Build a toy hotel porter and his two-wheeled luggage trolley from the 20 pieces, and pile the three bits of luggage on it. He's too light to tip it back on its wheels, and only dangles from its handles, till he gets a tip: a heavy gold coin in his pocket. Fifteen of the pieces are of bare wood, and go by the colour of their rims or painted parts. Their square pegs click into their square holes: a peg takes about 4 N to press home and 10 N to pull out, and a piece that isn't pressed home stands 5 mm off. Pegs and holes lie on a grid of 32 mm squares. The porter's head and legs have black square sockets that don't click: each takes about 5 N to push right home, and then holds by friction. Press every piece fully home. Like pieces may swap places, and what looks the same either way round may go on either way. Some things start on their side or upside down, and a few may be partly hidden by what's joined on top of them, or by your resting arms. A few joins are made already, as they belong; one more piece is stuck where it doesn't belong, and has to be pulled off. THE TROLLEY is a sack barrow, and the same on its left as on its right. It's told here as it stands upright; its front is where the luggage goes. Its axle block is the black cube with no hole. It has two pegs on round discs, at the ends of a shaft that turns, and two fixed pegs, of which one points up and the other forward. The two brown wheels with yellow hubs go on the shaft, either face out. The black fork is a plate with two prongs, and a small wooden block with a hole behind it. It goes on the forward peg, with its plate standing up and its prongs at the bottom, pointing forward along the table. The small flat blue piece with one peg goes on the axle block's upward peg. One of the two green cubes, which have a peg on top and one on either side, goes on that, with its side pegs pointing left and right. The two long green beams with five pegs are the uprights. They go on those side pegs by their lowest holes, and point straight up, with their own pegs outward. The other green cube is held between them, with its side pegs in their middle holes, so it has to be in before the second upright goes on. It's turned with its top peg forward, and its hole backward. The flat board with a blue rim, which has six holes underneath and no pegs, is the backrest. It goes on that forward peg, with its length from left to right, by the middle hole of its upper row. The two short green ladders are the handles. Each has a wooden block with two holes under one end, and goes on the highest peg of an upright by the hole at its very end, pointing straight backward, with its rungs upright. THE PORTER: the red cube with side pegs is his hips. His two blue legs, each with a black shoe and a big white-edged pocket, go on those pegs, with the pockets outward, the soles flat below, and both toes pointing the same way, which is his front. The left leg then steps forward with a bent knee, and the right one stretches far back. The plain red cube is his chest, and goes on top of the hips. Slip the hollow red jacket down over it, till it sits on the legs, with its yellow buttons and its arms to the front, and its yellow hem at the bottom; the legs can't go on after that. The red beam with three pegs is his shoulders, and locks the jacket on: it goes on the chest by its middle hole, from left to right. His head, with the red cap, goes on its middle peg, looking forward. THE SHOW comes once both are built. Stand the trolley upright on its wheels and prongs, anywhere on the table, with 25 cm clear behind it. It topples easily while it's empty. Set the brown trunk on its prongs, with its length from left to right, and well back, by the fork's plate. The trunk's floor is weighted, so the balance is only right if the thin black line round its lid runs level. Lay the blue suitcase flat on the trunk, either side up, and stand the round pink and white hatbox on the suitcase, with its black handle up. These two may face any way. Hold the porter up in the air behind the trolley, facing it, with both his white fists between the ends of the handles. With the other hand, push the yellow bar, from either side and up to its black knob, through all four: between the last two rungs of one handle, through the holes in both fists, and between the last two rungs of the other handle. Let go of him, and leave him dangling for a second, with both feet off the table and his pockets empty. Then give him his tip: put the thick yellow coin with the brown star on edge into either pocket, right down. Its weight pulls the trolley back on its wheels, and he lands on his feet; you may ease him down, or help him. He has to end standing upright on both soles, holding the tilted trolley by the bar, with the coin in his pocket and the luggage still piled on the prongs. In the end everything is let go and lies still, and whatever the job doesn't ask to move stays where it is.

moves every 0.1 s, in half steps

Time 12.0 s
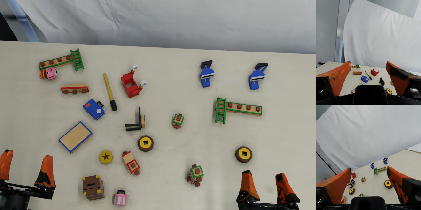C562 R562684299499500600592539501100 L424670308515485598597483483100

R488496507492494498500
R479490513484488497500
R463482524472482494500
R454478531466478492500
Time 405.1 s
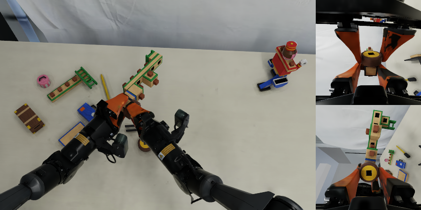C562 R481682342438504579512599504051 L479680347559509580495600492042

R500500500 L500500500500500500490
L496500504500498500490
L496500504
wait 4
R500500500500500498516
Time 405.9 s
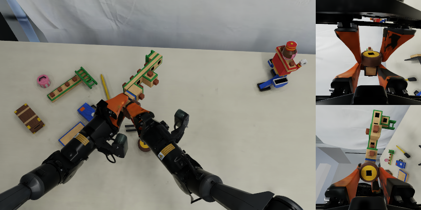C562 R481682342438504579512599504052 L479680347559509580495600492042

R500500500500500498516
R500500500500500498513
hold
hold
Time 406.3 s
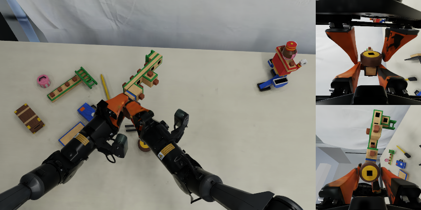C562 R481682342438504579512599505065 L479680347559509580494600493042

hold
R511502485 L483484513502494496490
R522500469 L465468526506488494490
R516516469495498490500 L450452537510482491490
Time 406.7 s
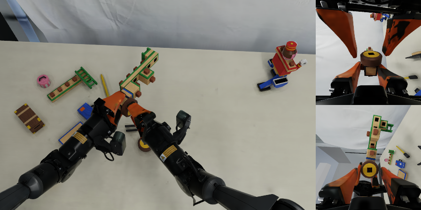C562 R483681340438504579513599505065 L476679349556508582496600493042

R507532476493496482500 L440436541513480489490
R497540484493496478500 L442436537516482491490
R488552493491494472500 L440434533516482493490
R480556499490492468500 L440432531516482493490
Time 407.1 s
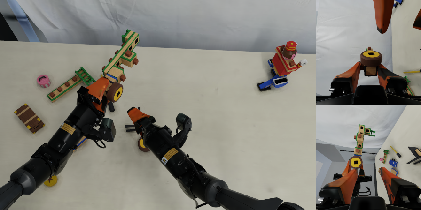C562 R483686338438514577524597502065 L466671356547501588500600499042

R476554503490492468500 L443434527516484493490
R472560505488490463500 L443438523516484493490
R470568508488488459500 L443440521516484493490
R472576505488486455500 L461454512512490495490
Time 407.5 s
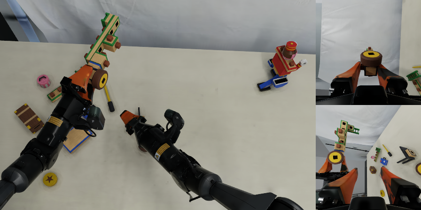C562 R479694340438530572543590499065 L457664360538494592502600505042

R474578503487484453500 L478466505508496498490
R482578503487484451500 L494476500506500498490
R486576503487484451500 L500482498
R494574500487484453500 L500484498
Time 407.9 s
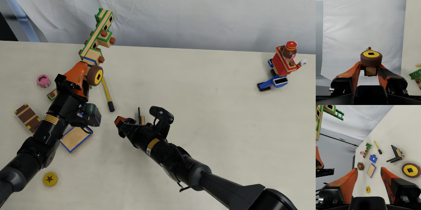C562 R476705340442550564565576499065 L455662361537493593503600507042

R498572498485484453500 L502484498
R504568496485484453500 L502486498
R510566495485484453500 L500490498
R516564495485484453500 L500494498
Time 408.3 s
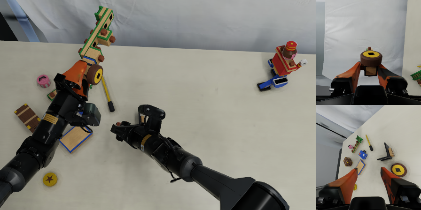C562 R476714340452568555582557501065 L455660361537491592503600508042

R518562493485484453500
R522560493485482453500
R526556491485482453500
R531552488483482453500
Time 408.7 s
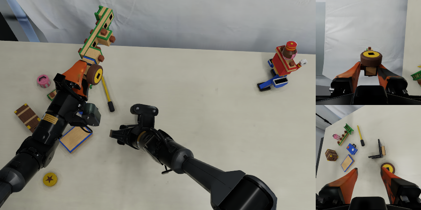C562 R479722340465582545593535507065 L455660361537491592503600508042

R535550488484482455500
R537544486482482455500
R539540486482484457500
R532530490486490469500
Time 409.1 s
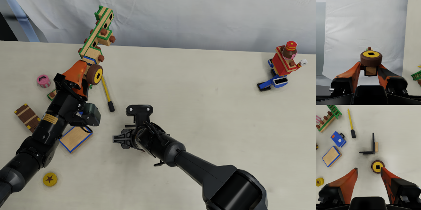C562 R484727338481592535598514515065 L455660361537491592504600508042

R532524490487490473500
R530520490489492475500
R530520490489492475500
R524516493491496480500
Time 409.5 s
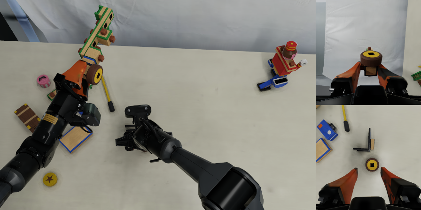C562 R488729337491595530598503520065 L455660360537491592504600508042

R516520495493498486500
R512522497494500492500
R510524499496500494500
R510526499496500494500
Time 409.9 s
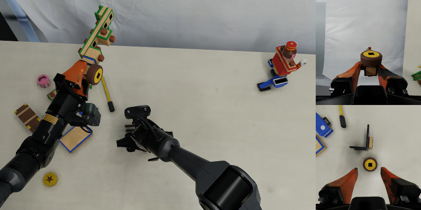C562 R489731337495596528598499522065 L455660360537491592504600508042

R508522500496500494500
R508516500
R506510500
R506508500
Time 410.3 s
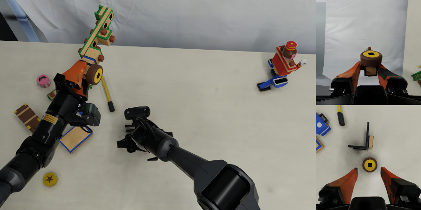C562 R489732337495596527597498523065 L455660360537491592504600508042

R506508500
R508508500
R508508498
R506504500
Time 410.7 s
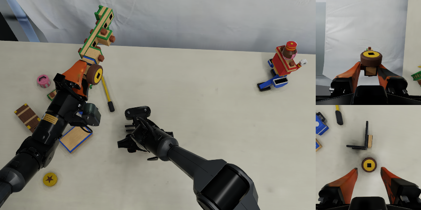C562 R490733337496596527597497522065 L455660360537491592504600508042

hold
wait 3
R500512502
R500524506500498498500
R499532510
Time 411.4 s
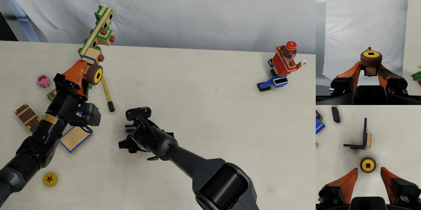C562 R491736337498597525597496522065 L455660360537491592504600508042

R497530512
R493524512
R491516513
R491508511
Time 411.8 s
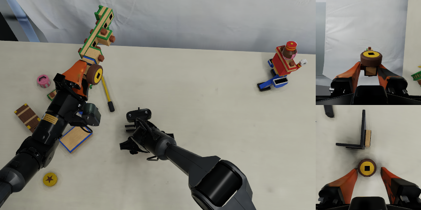C562 R491740338499597525597495523065 L455660360537491592504600508042

R491508511
R491510511
R491514513
R491508511
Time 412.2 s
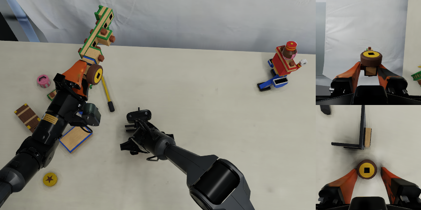C562 R491743338500597525597495523065 L455660360537491592504600508042

R491504511
R491500511
R490498509
R490498509
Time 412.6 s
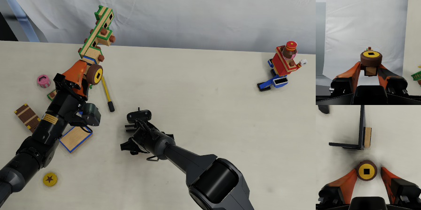C562 R491743339499597525597495523065 L455660360537491592504600508042

R490496509
R490496509
R490496509502500504460
R492496506502500504460
R494498504502500502460
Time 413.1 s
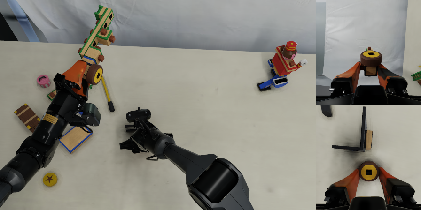C562 R490743340498597526597496523051 L455660360537491592504600508042

R496498500500500502460
R498500500500500500460
R500500498500500500460
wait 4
R500480500 L498502502494498492490
R500460500 L498502502489498483490
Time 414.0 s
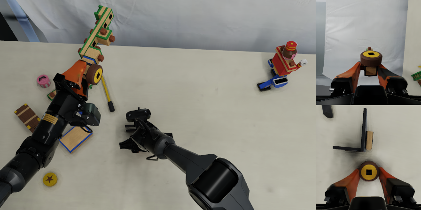C562 R490743340498596526597496523051 L455660361537491593505600508042

R505436514510496503490 L494506504481498473490
R508420530518494505490 L494510504474498467490
R510432530518494505490 L496510502476498471490
R516436539524492505490 L496514502476498469490
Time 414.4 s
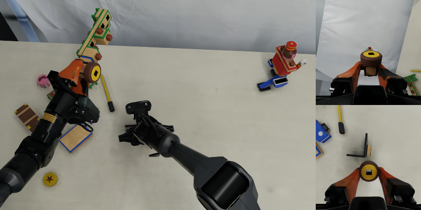C562 R490732344494594534597498524051 L454660361534494594520598499042

R516436545530488506490 L496514502474498467490
R516446541528488506490 L498514502478498471490
R514438543532486506490 L498516500476498469490
R516430543534484506490 L498516500474498467490
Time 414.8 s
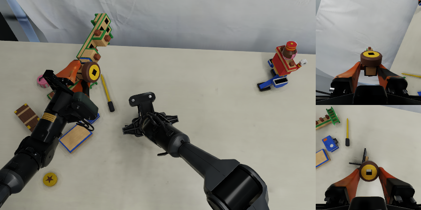C562 R492723351487587548595497530051 L453661361532499595536593489042

R514442533528486504490 L500514500477498473490
R514434531532484506490 L500518500474498469490
R514428529536482506490 L500520498472496465490
R511444521528486504490 L502518498476498471490
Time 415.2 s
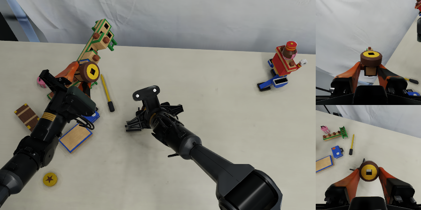C562 R494713357479576561593495538051 L452662361530505595551584480042

R511438517528482504490 L502518498476498469490
R511432513532478504490 L502520498474496465490
R510424507538474504490 L504524496468496462490
R508418504540470504490 L504526494466494458490
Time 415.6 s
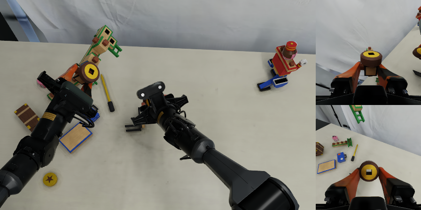C562 R496703359470564571588490547051 L452665361529512595566570472042

R503422490538466506490 L506528492466494458490
R503426480536464504490 L508530492466494458490
R500434466534464504490 L507530490466494458490
R498440456534462502490 L509530489466494458490
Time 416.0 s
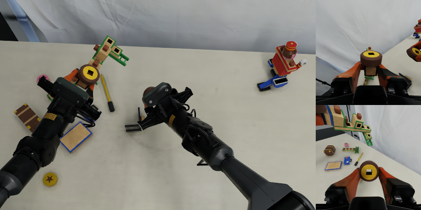C562 R496692357453549574577482561051 L452668360528521594581547465042

R495450444532460502490 L509530487466494458490
R494456434528460504490 L511530487464492458490
R494466422524458503490 L511532485464492458490
R491476412522454499490 L513532483464492458490
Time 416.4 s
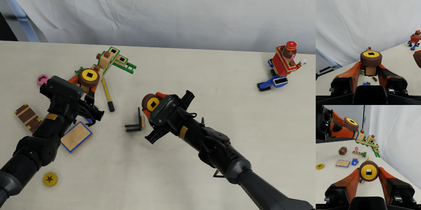C562 R495685347436537568562473574051 L453672358529531591591522464042

R493486436514468499490 L511524487474494469490
R494496434510470499490 L511522487477496473490
R498502426508470502490 L513522485475496473490
R500502430506472502490 L511522485477496473490
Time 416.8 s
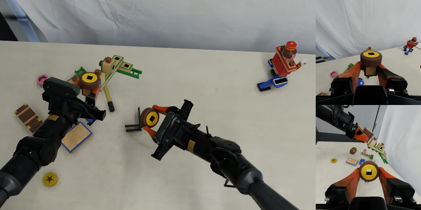C562 R495685336425533557548468582051 L454675357530537588594503466042

R498508424506470500490 L513522485475494473490
R500512418504468500490 L513522483475494473490
R501516416502468500490 L513524483475494475490
R495520414500468500490 L517526479470494472490
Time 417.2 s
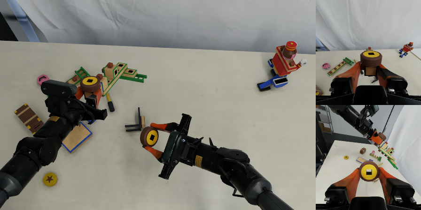C562 R494687323416533543533467589051 L455677355532542585595486471042

R487524413500466500490 L519528477466492468490
R489518439500476500490 L517522481473494475490
R476512469500486500490 L517524479473492473490
R464508494500494500490 L519524477470492472490
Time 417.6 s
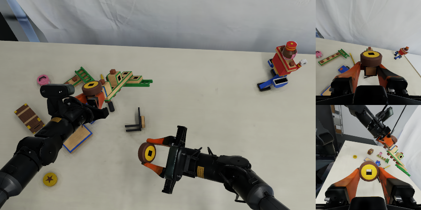C562 R492689315411533532522468592051 L457680353535548581592467480042

R468506500 L521528473464490468490
R482502509 L522530469462490468490
R495500510 L522530467460490466490
R499500510 L522530467458488466490
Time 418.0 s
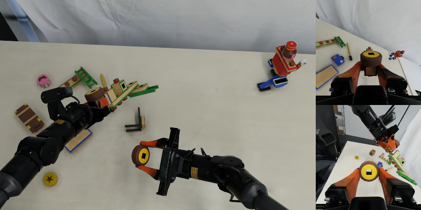C562 R489690314411533530520468593051 L459684349539555574585448494042

R499500510 L524528465458488466490
R499500510 L526528463458486466490
R498500508 L526530461458486466490
R500500504 L526530461456488468490
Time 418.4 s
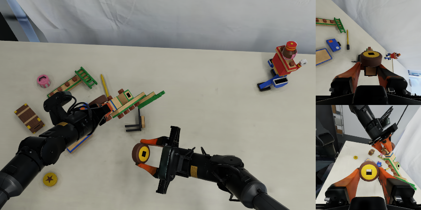C562 R489690315411533532522468592051 L462687345543561566574434514042

L526528459456488468490
L528526456456488468490
L528528456454486470490
L530526454454486472490
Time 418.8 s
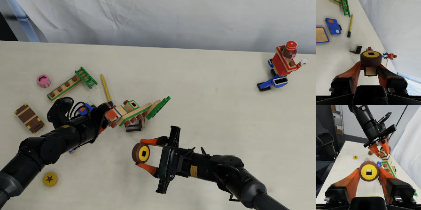C562 R489690315411533532522468592051 L465690340549566557559427534042

L529526452452486473490
L527528450450488473490
L527528448451488475490
L529528448451488477490
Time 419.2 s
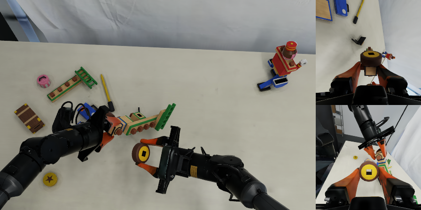C562 R489690315411533532522468592051 L469692334554570547544429555042

L527528448449486477490
L529528446447486477490
L529528444447488479490
L529528444447488481490
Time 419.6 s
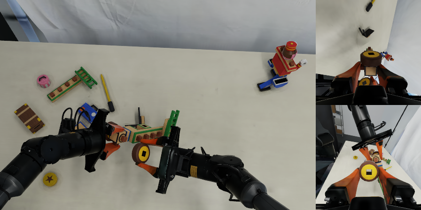C562 R489690315411533532522468592051 L472694328560571537528439574042

L522526455459494488490
L520524459461496490490
L518524461464496492490
L518524461466496492490
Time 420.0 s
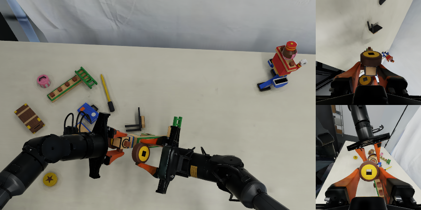C562 R489690315411533532522468592051 L474695324562572530519449584042

L514522465470498494490
L514518469476502497490
L516514469480504499490
L518512469482504499490
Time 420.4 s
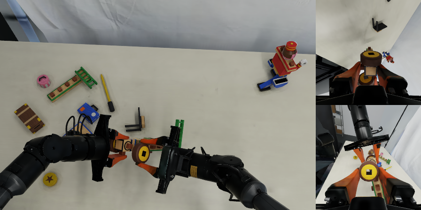C562 R489690315411533532522468592051 L476695322564572526515454588042

L518510469482504499490
L515512473484504501490
L509514477486506503490
L505516480488506503490
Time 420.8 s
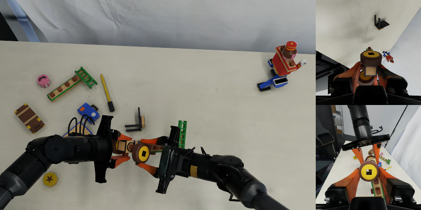C562 R489690315411533532522468592051 L478694321565572525513457589042

L503518480490506505490
L503518480490506505490
L503518482490506505490
L501516484490506503490
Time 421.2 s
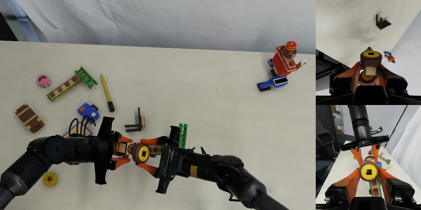C562 R489690315411533532522468592051 L478695319565573522515459590042

L501512490494504502490
L500506494
hold
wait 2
R494500500504500500490
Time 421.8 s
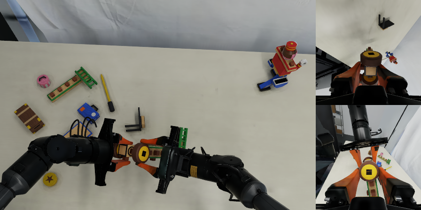C562 R489690315411533532522468592051 L478696318564574520517461590042

R490498503508500500490
R490500503508500500490
R492502504
R494504504
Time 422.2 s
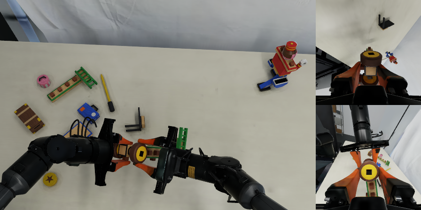C562 R487689315411531533521464591051 L478696318564574520517461590042

R496506504
R498504504
R500504504
R500502504
R500502504
R500502504
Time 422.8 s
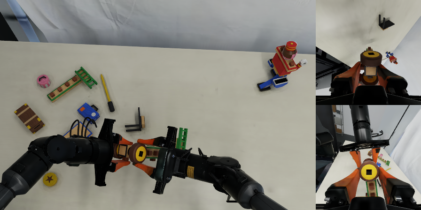C562 R487690315411532533521464591051 L478696318564574520517461591042

hold
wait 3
R500500502
R500502504
R498502502
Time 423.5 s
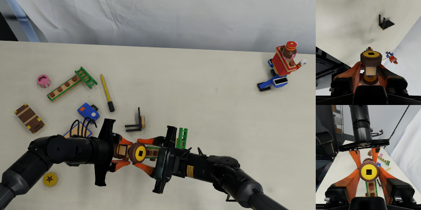C562 R487690316411532533521464591051 L478696318564574520517461590043

hold
R496502500
R496502500
R494504502
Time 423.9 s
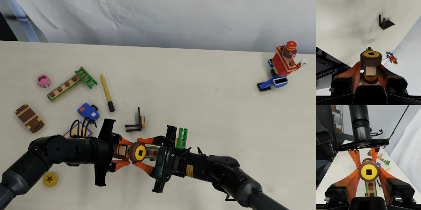C562 R487690316411532533521464591051 L478697318564574520517461591043

R492504502
R494504502
R496504500 L502496502
R498504500 L504496500
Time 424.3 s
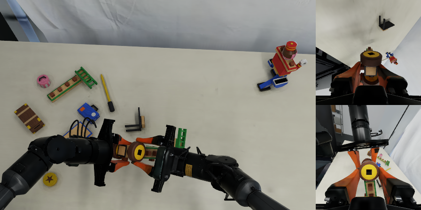C562 R486691317411531534522464591051 L477697318564574520517461590043

R498504500 L504496500
R498504500 L504498500
R498504500 L504498500
R498504498 L504498500
R498504498 L504498500
R498504498 L504498498
L504496500
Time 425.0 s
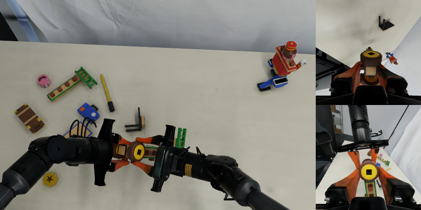C562 R486691317411531534522464591051 L477697318563575520517461590043

L502496500
L502496498
L502496498
L502496500
R506500498 L502496498
R512498495 L502496498
R514496495 L502496500
R514494493
R515494489
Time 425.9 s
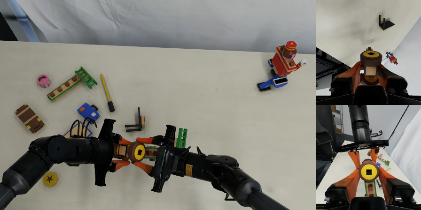C562 R486690316411532533521464591051 L478697318564574520517461590043

R512496491
R510498491
R506502492 L496504502
R504502494 L496502502
R504502492 L496502502
R506502494 L496502502
R506502496 L498502500
R506502496
R506502496
R506502496
